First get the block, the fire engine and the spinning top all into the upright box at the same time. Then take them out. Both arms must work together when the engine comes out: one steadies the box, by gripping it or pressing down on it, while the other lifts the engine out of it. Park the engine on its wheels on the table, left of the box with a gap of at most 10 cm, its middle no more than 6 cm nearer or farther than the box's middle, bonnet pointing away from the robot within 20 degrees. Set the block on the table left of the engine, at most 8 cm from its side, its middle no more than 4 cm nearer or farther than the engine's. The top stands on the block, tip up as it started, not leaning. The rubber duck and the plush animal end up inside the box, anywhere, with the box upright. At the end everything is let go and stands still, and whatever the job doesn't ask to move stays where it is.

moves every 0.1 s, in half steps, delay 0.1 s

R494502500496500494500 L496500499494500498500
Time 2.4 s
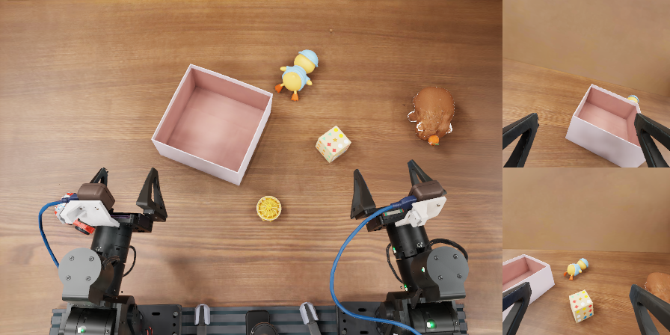C572 R560671306480501598598510520096 L453671304511507599595469491096

R488504498493500491500 L490502499489500494500
R478506496485500478500 L482496496479500488500
R476494496482502468500 L479480493473500480500
R477484498482504460500 L482462491473500475500
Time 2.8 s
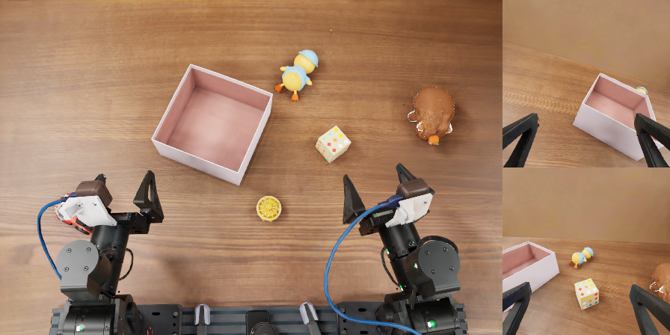C572 R555676305475512596597506524096 L449677304508521598594466500096

R483480500483506458500 L484458492475502474500
R485484501484506456494 L484460492475500474500
R484484503483504458494 L485462495473500475500
R483482505485502459495 L484460497474498478495
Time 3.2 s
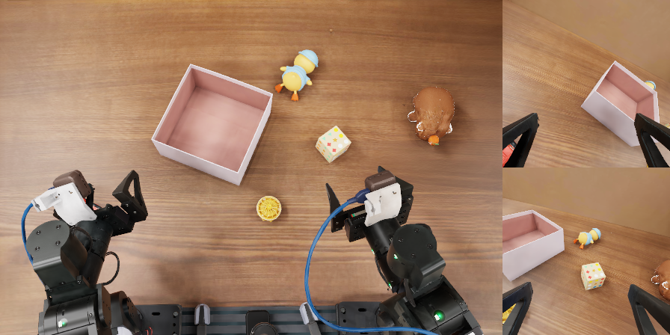C572 R548679303475534591595489530092 L443678302506542590589456514096

R481482506484498461500 L479460499473496480495
R475482504483494464500 L477462500474492482500
R471482505482492466500 L474464501476490485500
R464480504483488469500 L470466502474488489500
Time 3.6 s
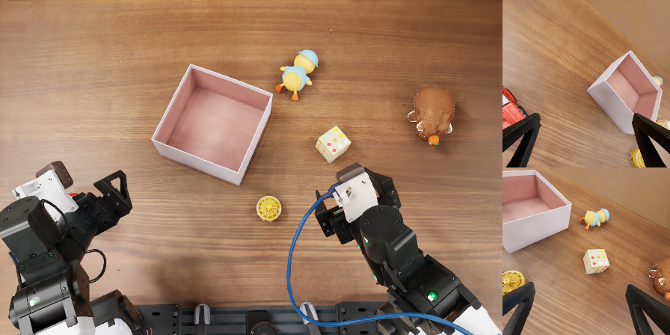C572 R544681302480554582589474539089 L439678300508562578581450531092

R463480504483486471500 L465468503474486491500
R460482505482482472500 L461468503473482493500
R458484506481480474500 L455472501472480496500
R454486503479476476500 L451472502471476498500
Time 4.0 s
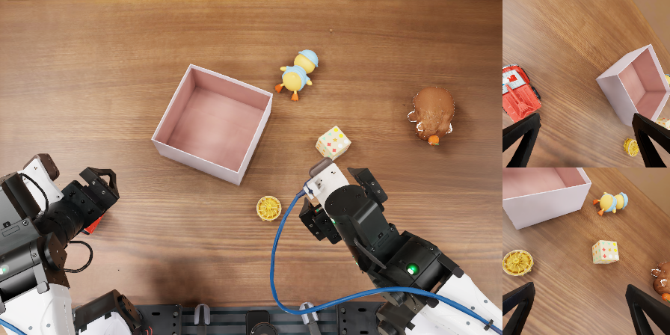C572 R538684301487572568578465552089 L435678299510579561573452550092

R449488501476472477500 L449474501468472499500
R445488500475470481500 L449478501468470501500
R441488500474468484500 L447482500469468504500
R439492498473466486500 L447488500469468504500
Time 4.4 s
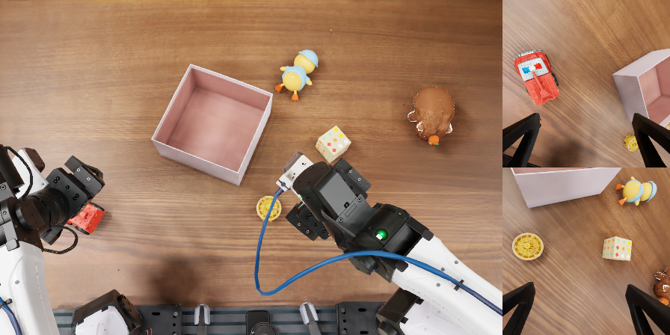C572 R533686301492585552564464568089 L429678297507591542564464567092

R438494495472464488500 L448494498466468505500
R439496493470462489500 L449498499466466507500
R438498495470462489500 L448498498467466510500
R436504494468460493500 L455498501475472510500
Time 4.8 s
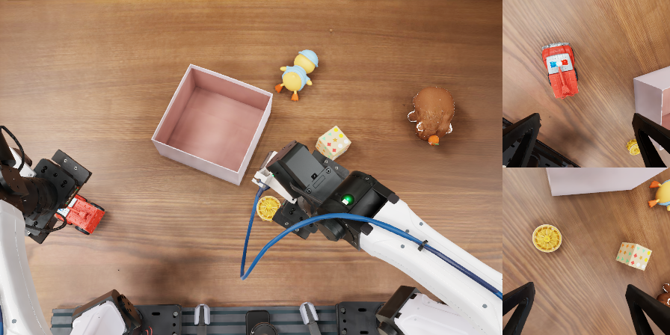C572 R526688300495594534550473582089 L423681296504598520553480582092

R437508493468460495500 L463500504484478509500
R439514491467460497500 L473500505490482509500
R441516492467460497500 L477500505493486508500
R451526493475468500500 L480496508495488507500
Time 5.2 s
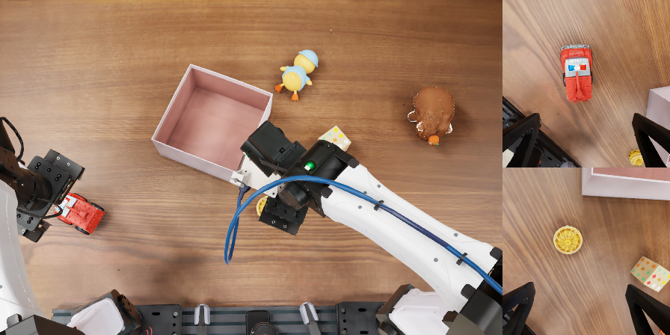C572 R520691299497599517535485592089 L420684295502599511547489587092

R463530497484478503500 L482494509495490507500
R473530497490484503500 L484492509498492506500
R477524498492488504500 L486488510500494506500
R482522498493490502500 L488486511502494507500
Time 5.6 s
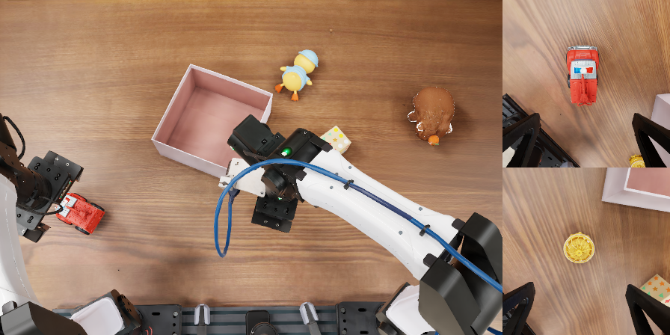C572 R516696298498600507526494596089 L419685295501600507545493589092

R486522497495492502500 L488486511502496507500
R488520498497494503500 L488488511502496505500
R491522495 L488488511501496504500
R496526492494496498500 L490488511501496504500
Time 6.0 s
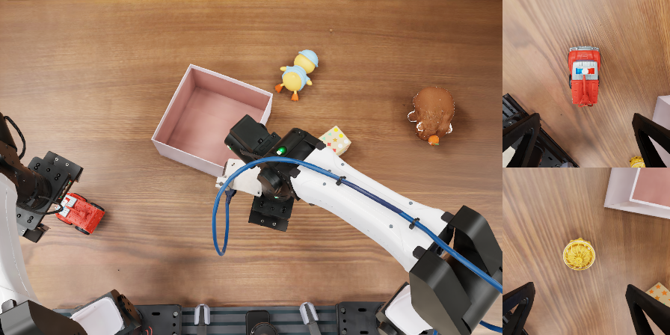C572 R515699299497600506525495597089 L419686295500600506544494590092

R496528492494496498500 L488488511502496505500
R496522492496496499500 L487486512502496505500
R496516492 L490486511502496505500
R496512492 L490484511504496506500
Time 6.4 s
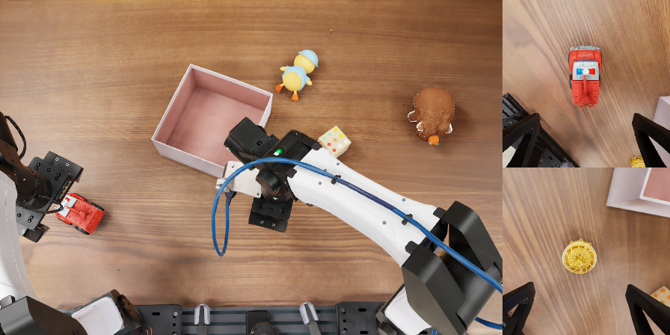C572 R515701299498600505524496597089 L419686294501600505544495590092

R496510494 L490484511504496506500
R496510494 L490484511504496506500
R496510494 L490484511504496506500
R496510494 L490484511504496506500
R496508494 L490484511504496506500
R496508492 L490484511504496506500
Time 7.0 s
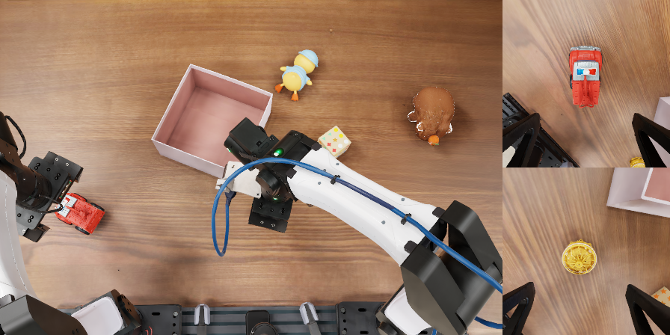C572 R515702299498600505524496597089 L418686295500600505543495590092

R496504494 L492486510502498505500
R496504494 L492488510
R495502496 L493488508
R497502497 L493490508
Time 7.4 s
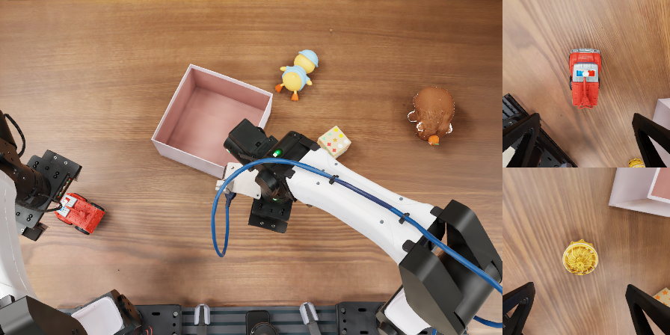C572 R515702299498600505524496597089 L418686295499600505543495590092

R497502497 L495490509
R497502497 L495490509
R497502497 L495490509
R497502497 L494490506
R497502497 L494490506
R497502497 L496492505
L496494505
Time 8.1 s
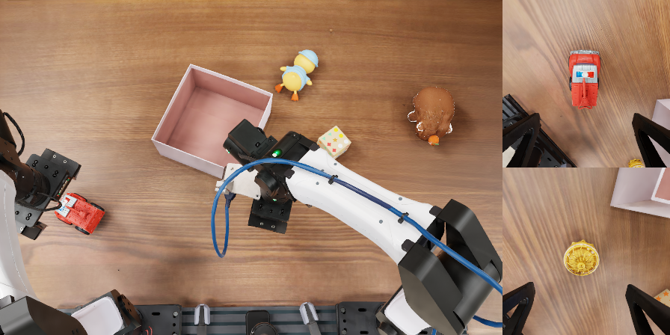C572 R514702298498600504523496597089 L418685295499600506543495590092

L496494505
L496494505
L496494505
L496494505
L497496503
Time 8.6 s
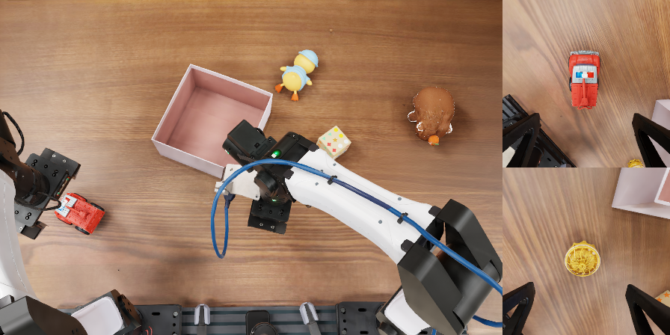C572 R514702298498600504523497597089 L418685296498600506543495590092

hold
hold
hold
R500512500
R499526502498500499500
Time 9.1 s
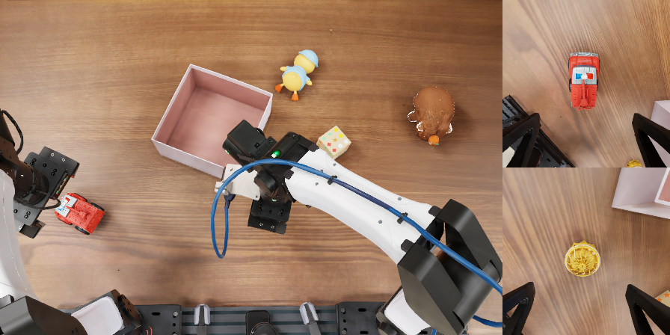C572 R514703298497600504523496597089 L417684296498600506542495590092

R500552500495500496500
R501572498494500494500
R505554498494500494500
R506542496494500494500
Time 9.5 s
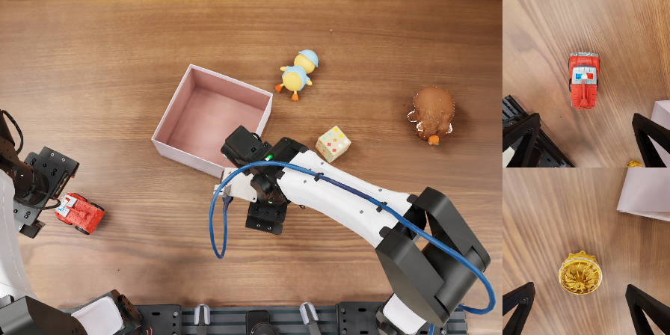C572 R514713298500600501523499597089 L417684296498600506542495590092

R500532500
R499528502
R505522498
R503508499498500499474
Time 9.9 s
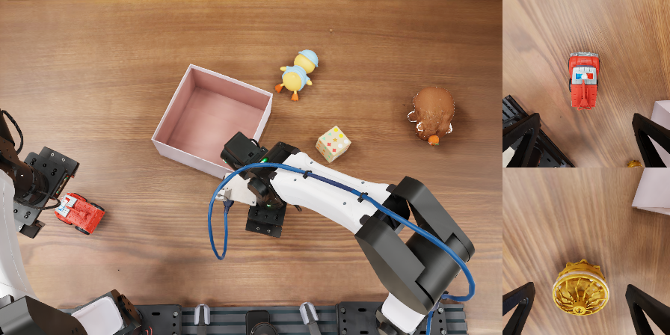C572 R514718298501600501523499597088 L417684296498600506542495590092

R502502501498500499474
R502500501498500499468
R501500503500500500479
R499498502500502500460
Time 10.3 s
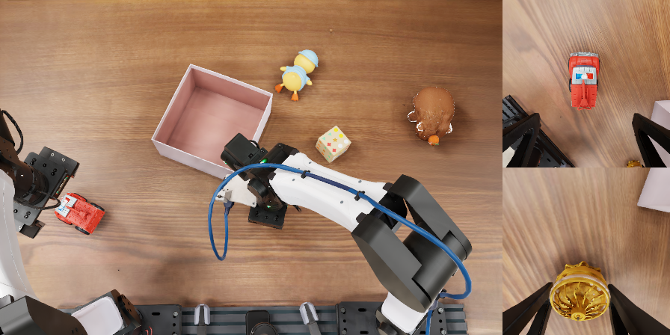C572 R514719298501600500522500597051 L417684296498600506542495590092

R501498503500502500460
R501490503500502500460
R501480503502502501460
R498444506505502504490
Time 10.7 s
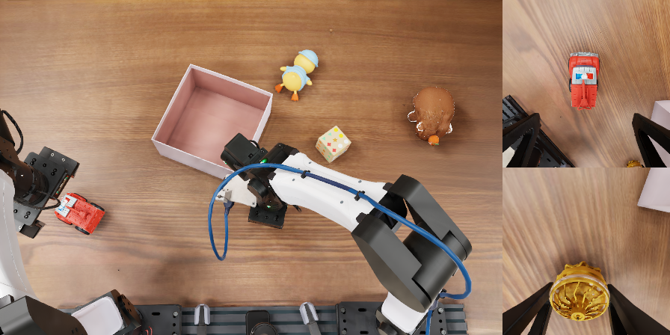C572 R514719298501600500522500597051 L417684296498600506542495590092

R494410511508502507490
R477370534514504514490
R456344559522506523490
R451340574524508523490
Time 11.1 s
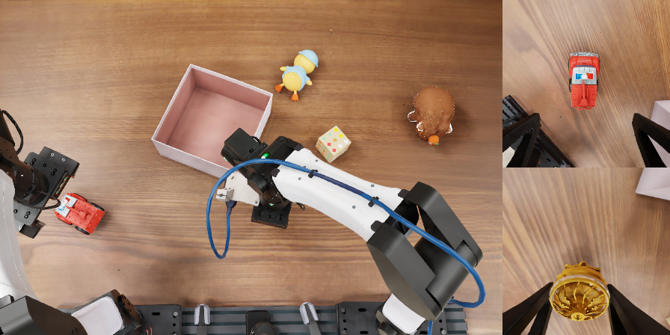C572 R514706298502600500522500597051 L417684296498600506542495590092

R456346576522510523490
R453362590522514521490
R452378600521516520490
R455410597516516516490
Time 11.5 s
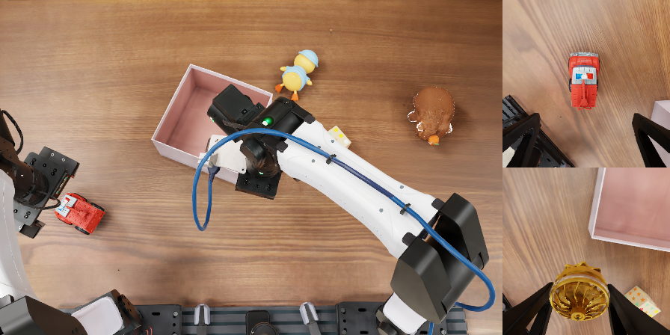C572 R506686308493599509525494597051 L417684296498600506542495590092

R463436587511518512490
R467446582509518510490
R464466583509518510490
R466484585509518512490
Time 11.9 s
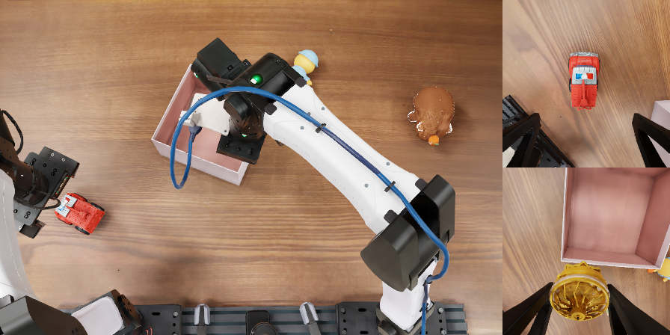C572 R497677323487598515530490595051 L417684296498600506542495590092

R474498574506518508490
R487514555503516503490
R495520538499512502490
R498518529500510500490
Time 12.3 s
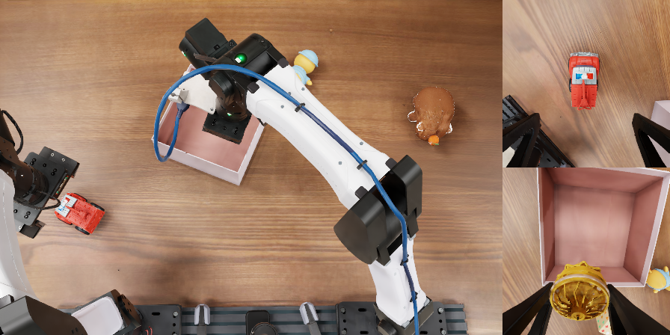C572 R493682330488598514534490594051 L417684296498600506542495590092

R498514531501510503490
R498508529503510503490
R501498528505510504490
R504496525503510503490
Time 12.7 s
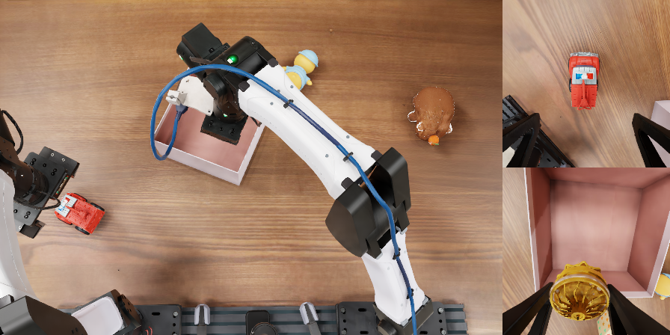C572 R492687331489599513534491593051 L417684296498600506542495590092

R505498521503510503490
R505502521501510503490
R506506519502508501490
R509510516500508500490
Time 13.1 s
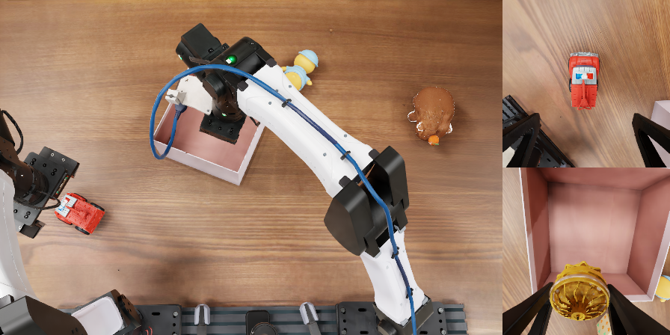C572 R492688332489598513535491593051 L417684296498600506542495590092

R509506516500508500490
R512504513500508500490
R512502513500508500490
R512502513500508500490
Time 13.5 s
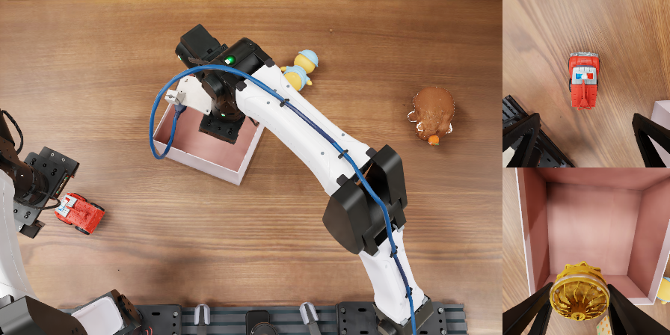C572 R491688332489598514535491593051 L417684296498600506542495590092

R512500513500508500490
R512500513500508500490
R512500513500508500490
R512500513500508500490
R512500513500508500490
R509500510500508500490
R504500506
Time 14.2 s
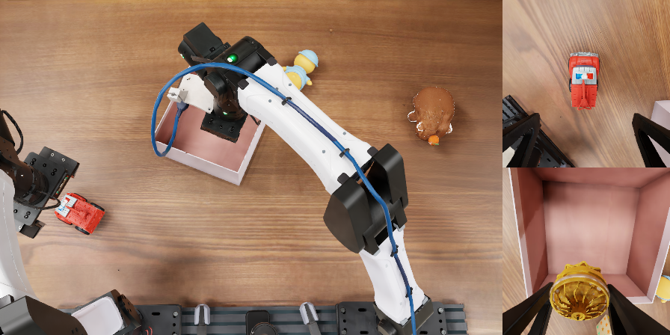C572 R492689333489598514537491593051 L417684296498600506542495590092

hold
hold
hold
R501510504499502497490
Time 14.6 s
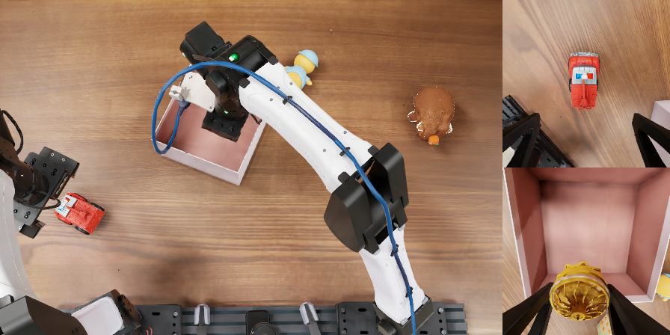C572 R493689334489598513538492592051 L417684296498600506542495590091

R500522506497504497490
R499548508494504494490
R499564508492504493490
R499550508495504496490
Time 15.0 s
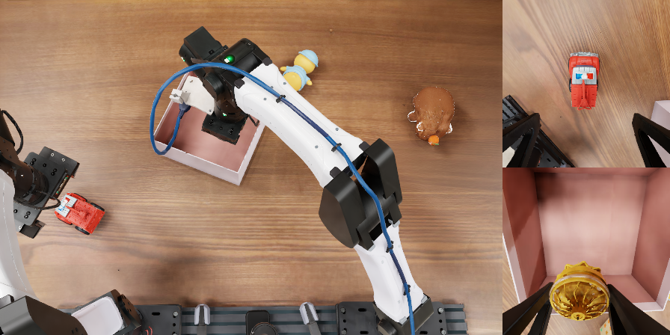C572 R492696334493599510540494592051 L417684296498600506542495590091

R502556505494502494490
R504564501490502492490
R504564499491500490490
R504568499491500490490
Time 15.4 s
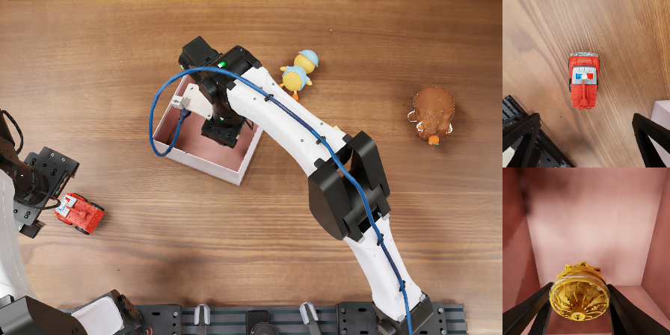C572 R493707334497600504540497591051 L417684296498600506542495590091

R501562503492500493490
R501548503496500494490
R501538504497500497490
R498516506
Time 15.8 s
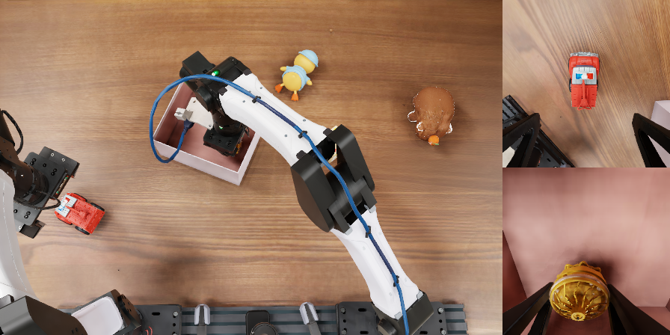C572 R493716334501600500540500592051 L417684296498600506542495590091

R498508506500500500490
R499504504500500500520
R501502504500500500520
R501500504500500500517
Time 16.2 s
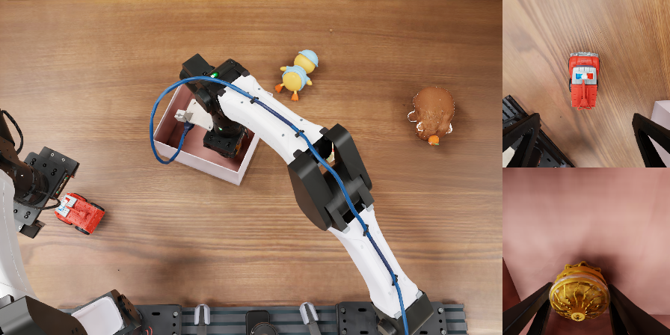C572 R493718334501600499540500592069 L417684296498600506542495590091

R498498506
R498488506504500501500
R497476508505500504500
R498434506510500508500
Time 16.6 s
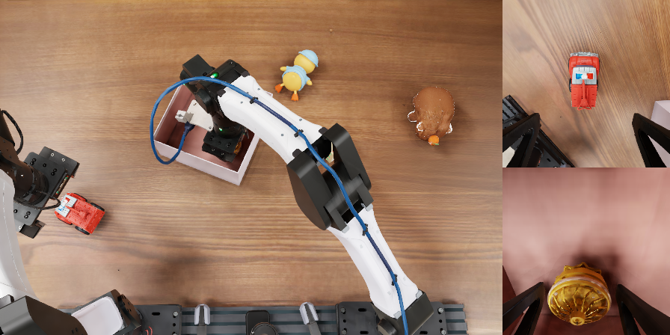C572 R493719334502600499540500591069 L417684296498600506542495590091

R497396508517500512500
R495350507523500519500
R495314509528500523500
R498350506523500519500
R520378505522506516500
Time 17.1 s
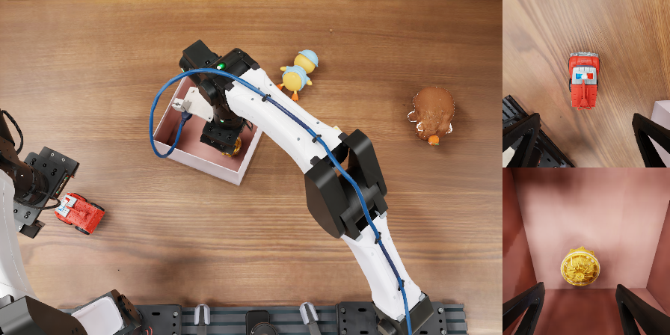C572 R493703334495600507541496591069 L417684296498600506542495590091

R543394505520512516500
R572416500516520514510
R586428503514524514510
R592446497511524510500
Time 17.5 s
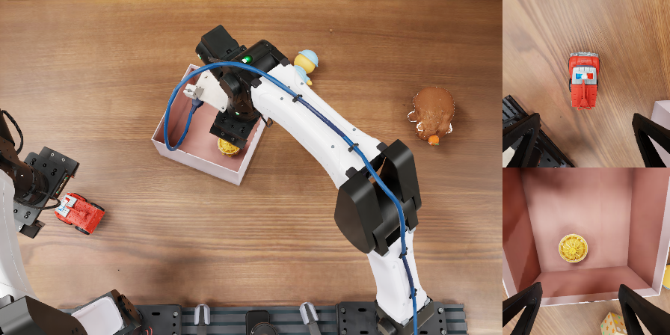C572 R502691335489598515549492587079 L417684296498600506542495590091

R566462494508518507500
R562466492509516510505
R568466494511518512505
R584462491511522512500
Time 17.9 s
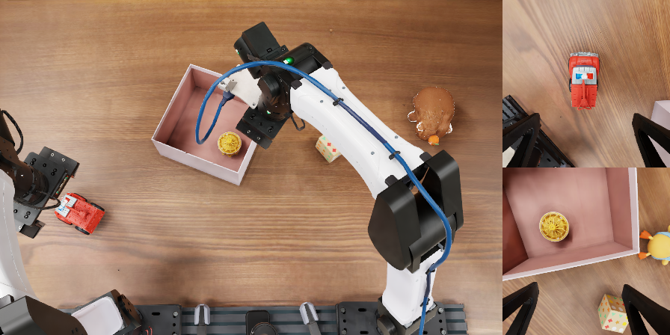C572 R514690335489598518558491581083 L417684296498600506542495590091

R566460494511518510500
R560462492511516512500
R565468491510516514500
R578470489510520514500
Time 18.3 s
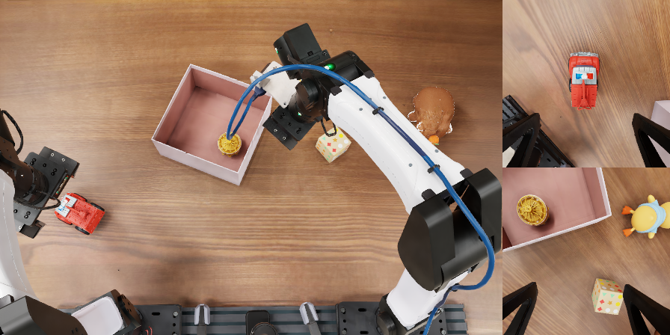C572 R526688335488597523568491573084 L417684296498600506542495590091

R562468492511516512500
R556478490509514512500
R561492490508514513500
R570500489506516513500
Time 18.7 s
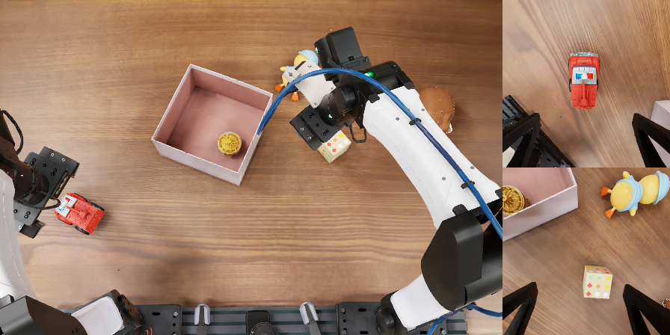C572 R537688335486595527575492565084 L417684296498600506542495590091

R550492490507510511500
R524502492506504508500
R512512491504498506500
R510520489502498505500
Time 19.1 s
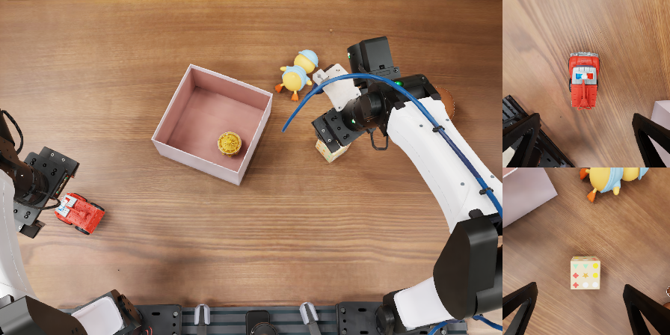C572 R546692334485595528582496558084 L417684296498600506542495590091

R512518491
R509514493501498503500
R505504493
R499504496
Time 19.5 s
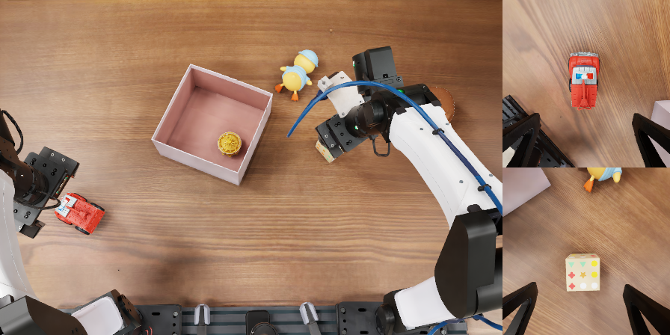C572 R548696334485595528583497556084 L417684296498600506542495590091

R499508496501494503500
R498514493499494502500
R498516493497494501500
R498520495497494501500
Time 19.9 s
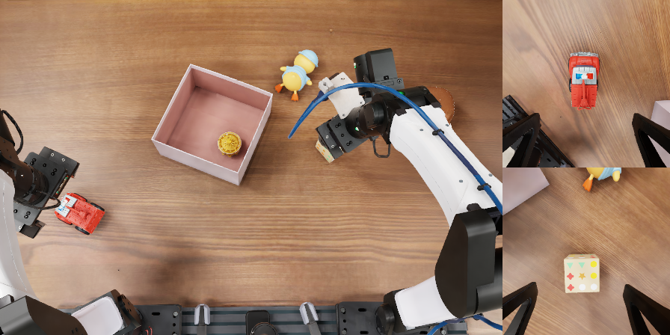C572 R548698334484595528583497556084 L417684296498600506542495590091

R498516495
R498510493
R498504493
R498502495
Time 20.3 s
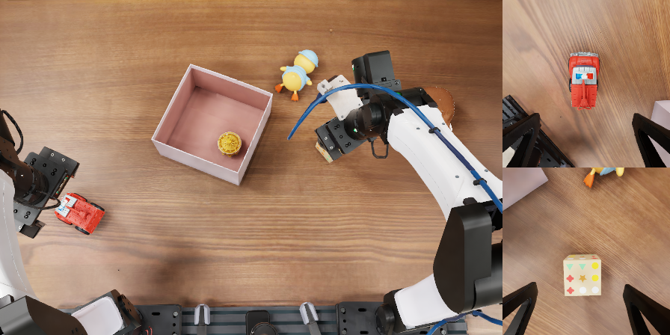C572 R548700334484595527583498556084 L417684296498600506542495590091

R499502496
R499502496
R499502496
R498502495
R498502495
R498500495
R499500496
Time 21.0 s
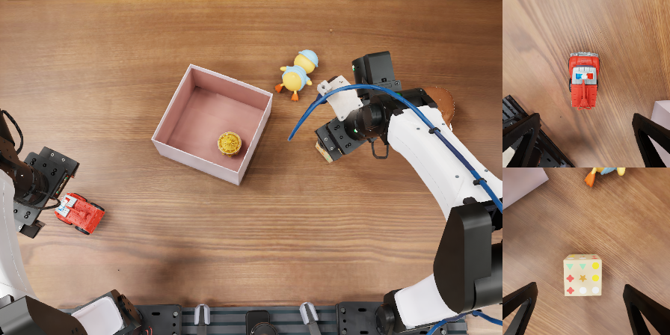C572 R548700334484595527582498557084 L417684296498600506542495590091

R499500496
R499500496
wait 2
R498496499
R498496499
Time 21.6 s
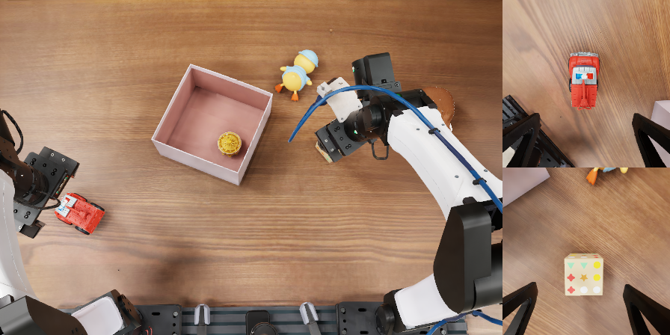C572 R548700333483595526582498558084 L417684296498600506542495590091

R500496500
R500496500
R500494500
R500494500
R499494502
R499494502
R499494502
R499494502
R499494502
R499508502 L500506500
R501520503498498499500 L500514500
R504548501494496498500 L500516500
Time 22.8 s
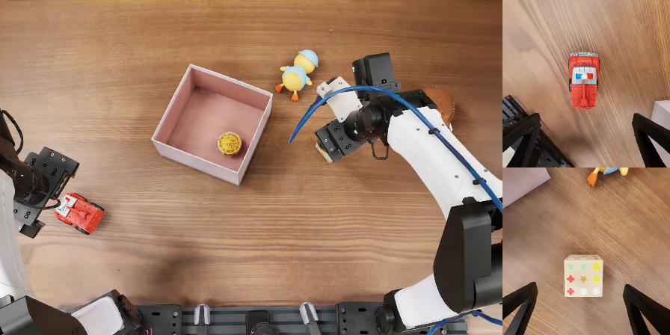C572 R548701334483595528581498558084 L417684296497600506542495590091

R504576499491496497500 L503518497
R505582493487496495500 L505520493
R503572486487498495500 L505522491
R503544492492498497500 L505520493
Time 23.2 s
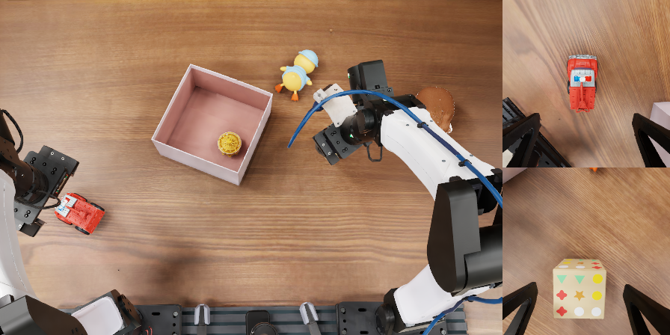C572 R548710334483596524580499560084 L417685297497600508542494590091

R502530494494500498500 L505520491
R502520494496500499479 L505522491
R502516494496500499479 L505522491495500496500
R502514494496500499468 L505522491495500496500
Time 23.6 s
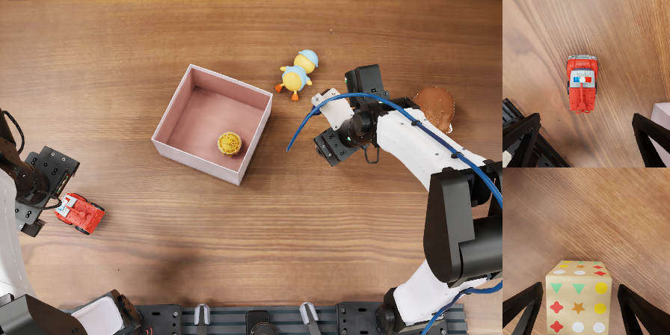C572 R548714334484596523580499560063 L417686297497600507542495590091

R502512494496500499478 L505522493
R502512494496500499460 L505520493
R502512494496500499460 L505522491
R501502496496500499460 L505522491
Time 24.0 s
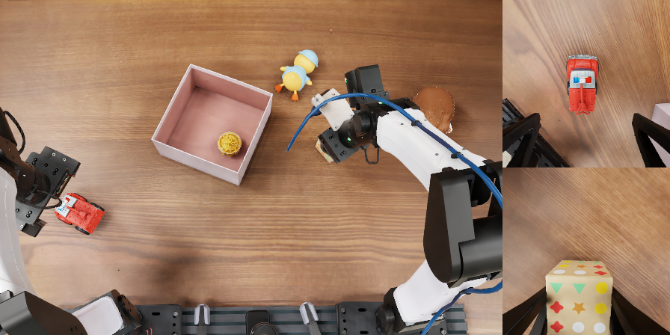C572 R548714334484596523580499560049 L417686297497600507542495590091

R501492496498500499460 L505522491
R496462499502502501490 L505520491
R490432503506506502490 L505520491
R488422509510508501490 L505520491
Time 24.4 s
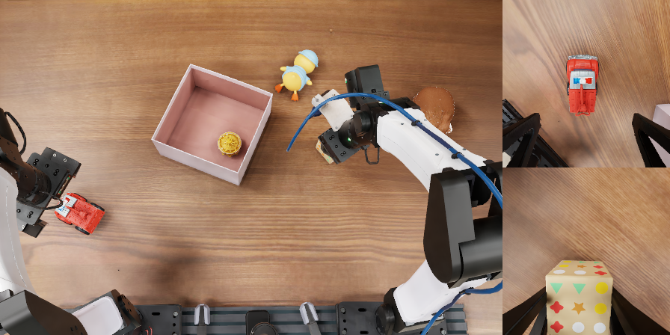C572 R549713331485597518580501560049 L417687297497600507542495590091

R469408534516518503490 L505520491
R449400543518528504490 L505520491
R444408539516532503490 L505520491
R442412539516540503490 L505520491
